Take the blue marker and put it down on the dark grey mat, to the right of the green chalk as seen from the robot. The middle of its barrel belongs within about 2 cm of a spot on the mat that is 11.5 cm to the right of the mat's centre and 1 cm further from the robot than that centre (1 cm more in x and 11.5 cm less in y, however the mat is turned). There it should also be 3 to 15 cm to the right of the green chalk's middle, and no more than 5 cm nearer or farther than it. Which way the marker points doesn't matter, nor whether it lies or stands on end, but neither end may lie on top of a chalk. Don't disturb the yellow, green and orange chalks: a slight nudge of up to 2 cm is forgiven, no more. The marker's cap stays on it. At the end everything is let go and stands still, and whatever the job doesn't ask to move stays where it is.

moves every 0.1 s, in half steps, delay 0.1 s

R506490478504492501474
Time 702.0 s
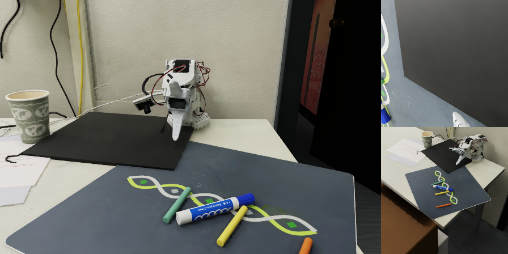C521 R493557384492576436508565576115

R508488473504490501474
R513488461509484502482
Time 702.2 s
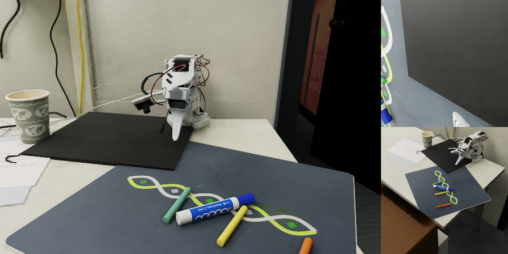C521 R494557382493577437507563577100

R514482448509480505500
R519484442512478505474
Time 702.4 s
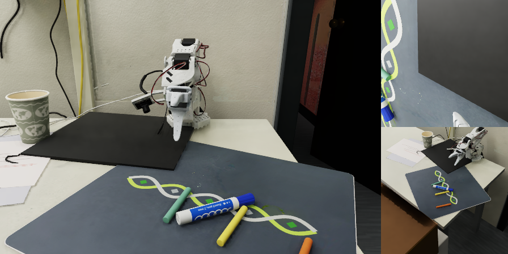C521 R495555378496579439502561579090

R525484436510478504474
R524486433509478505483
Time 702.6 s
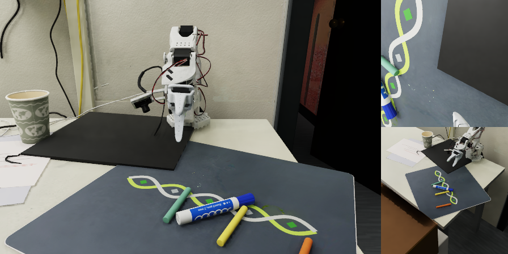C521 R497553372499581442495558581074

R517492456504486504500
R519498458507486504473
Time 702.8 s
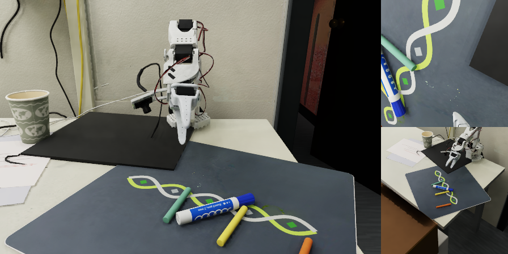C521 R499552365501582443489557582064

R525496442509482505474
R530500436510480506484
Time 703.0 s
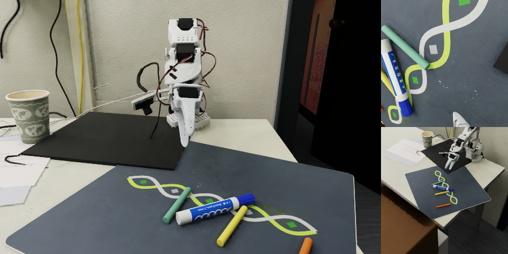C521 R500551360503583444484556582048

R520502459507486504500
R519510466507488504500
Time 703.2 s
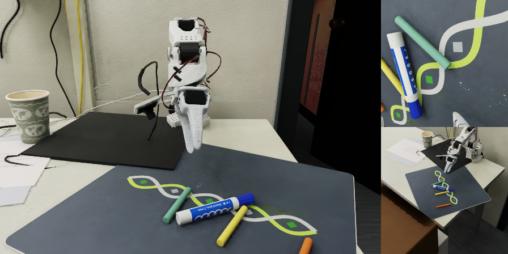C521 R503551354504585447479553582039

R519512461507488504500
R519514463507488504500
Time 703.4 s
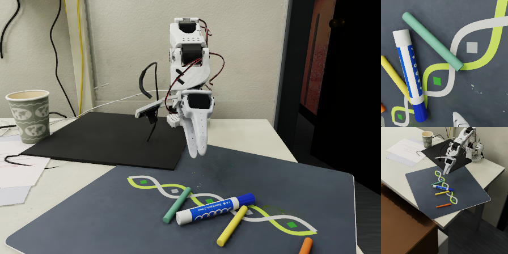C521 R504551350505586449475551582038

R517510469506490502500
R516508476503492503500
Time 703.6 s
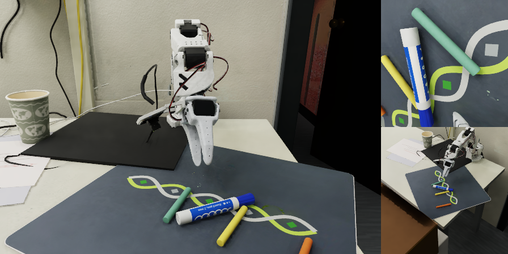C521 R506552346506587451472549583038

R513508482503492503500
R509510487504494501500
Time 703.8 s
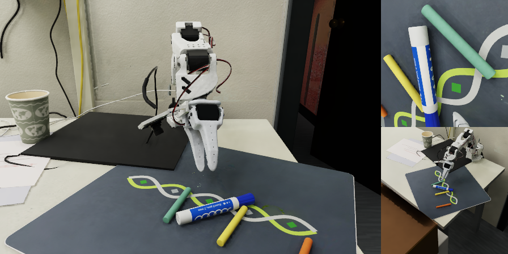C521 R507553343506587451470548582038

R506510490
R506510490501496501500
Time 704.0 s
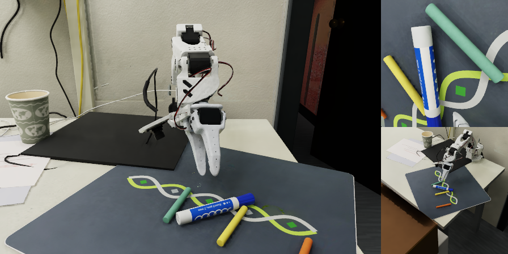C521 R507554342506588452469547583038

R509508490503494503500
R509508490504494501500
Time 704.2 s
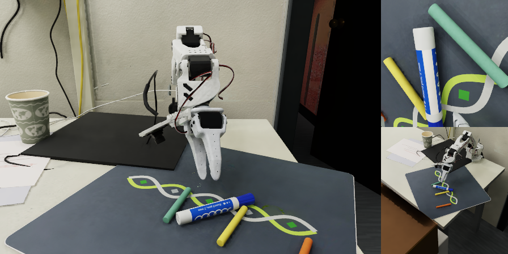C521 R508555341506588453468547583038

R507506493
R504504498
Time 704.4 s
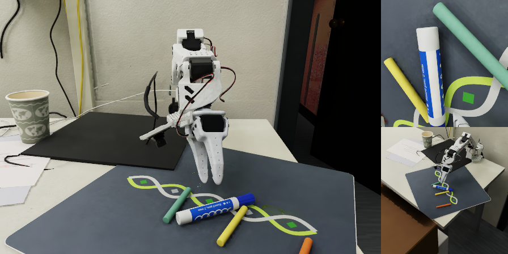C521 R508556340506588453467546583038

R504502501
R504500501
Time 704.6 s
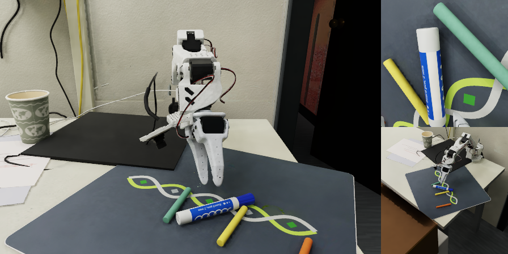C521 R508556339506588454467546583038

R504500501
R504502501
hold
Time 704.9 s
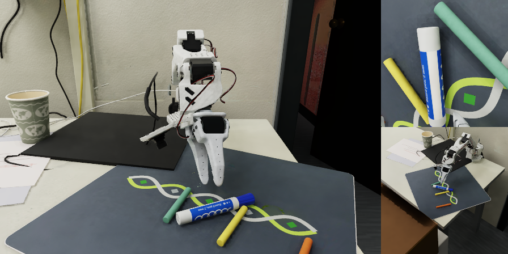C521 R508556339507588454467546583038

hold
hold
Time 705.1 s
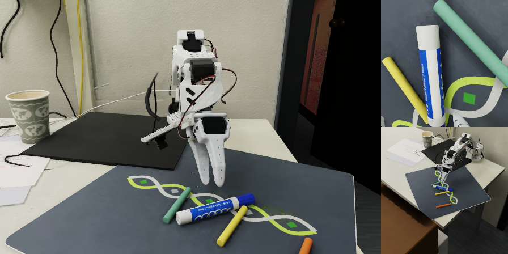C521 R508556340507589454466545583038

hold
R505522494500496500500
R509544487499494501500
R506542487
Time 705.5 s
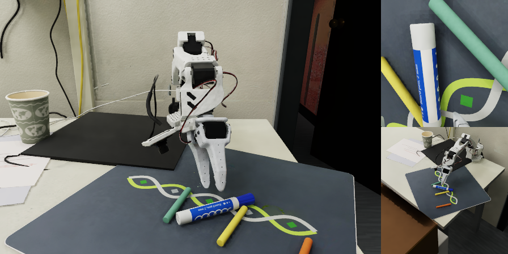C521 R509560340507590456465543583038

R503526484
R502510483497500500491
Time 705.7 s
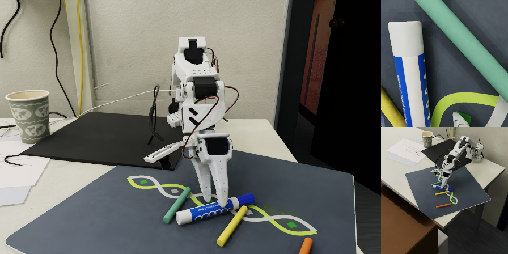C521 R510564339507590457464543583038

R499506486497500500491
R501506493500500500466
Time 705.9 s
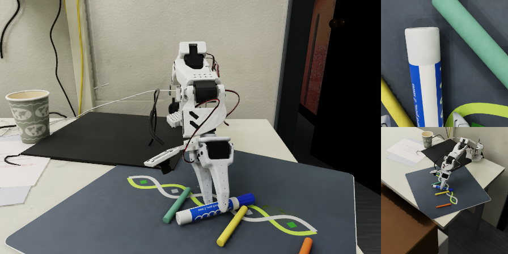C521 R510564336507588454464546581033

R500504500501500499470
R500502500500500500483
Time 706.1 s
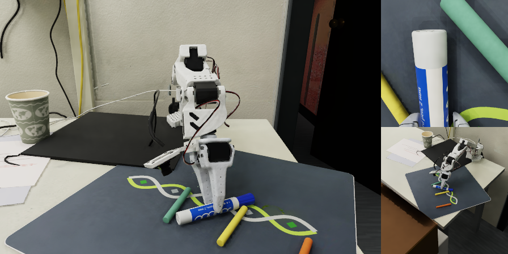C521 R510564335507588453463546581017

R500500500500500500485
R499500501500502500485
